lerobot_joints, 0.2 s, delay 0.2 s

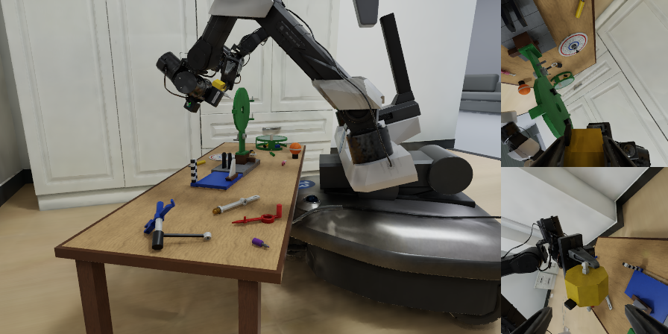R joints 28 115 -98 20 49 19, 395 -3 607, -2 92 -40, 35 -37 -86, 66. L joints -15 118 -80 -4 -70 -101, 411 76 566, -1 -98 -19, 88 -10 46, 30. Camera 76 1048 600, 21 -95 -25, -98 -21 0
{"right_j1.pos": 27.6, "right_j2.pos": 115.0, "right_j3.pos": -98.3, "right_j4.pos": 20.0, "right_j5.pos": 48.8, "right_j6.pos": 19.2, "right_grip.pos": 71, "left_j1.pos": -14.8, "left_j2.pos": 117.7, "left_j3.pos": -79.9, "left_j4.pos": -4.2, "left_j5.pos": -70.1, "left_j6.pos": -101.4, "left_grip.pos": 32}

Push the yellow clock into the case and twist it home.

{"right_j1.pos": 27.6, "right_j2.pos": 115.0, "right_j3.pos": -98.3, "right_j4.pos": 20.0, "right_j5.pos": 48.8, "right_j6.pos": 19.2, "right_grip.pos": 71, "left_j1.pos": -16.5, "left_j2.pos": 118.7, "left_j3.pos": -80.5, "left_j4.pos": -7.8, "left_j5.pos": -71.3, "left_j6.pos": -107.7, "left_grip.pos": 0}
